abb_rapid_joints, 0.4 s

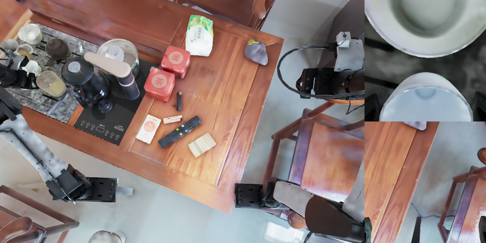R joints -12 77 99 -85 -5 -12, 273 -353 316, 47 -1 -88, 2 -100 2, 98. L joints 41 147 123 -62 4 42, 393 634 -16, 11 -1 -99, -3 -100 0, 87. Camera -6 -11 819, 31 0 -95, 4 -100 1
T_ROB_R: MoveAbsJ [-12.4,76.8,98.7,-84.5,-5.3,-12.5], vmax, fine, tool0;
T_ROB_R: g_MoveTo 98.2;
T_ROB_L: MoveAbsJ [40.7,147.2,123.5,-61.7,4.4,42.4], vmax, fine, tool0;
T_ROB_L: g_MoveTo 86.9;

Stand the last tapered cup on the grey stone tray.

T_ROB_L: MoveAbsJ [41.5,144.4,128.7,-70.0,4.7,43.1], vmax, fine, tool0;
T_ROB_L: g_MoveTo 87.5;
